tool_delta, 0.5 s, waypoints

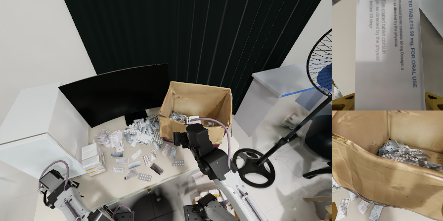R 89 551 374, -12 52 85, 99 3 12, 94. L -506 767 174, -54 83 12, 23 1 97, 46. Camera 875, -2 73 68, 100 2 0

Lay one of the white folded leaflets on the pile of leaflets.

R500500500500500500500 L435529448468485554509
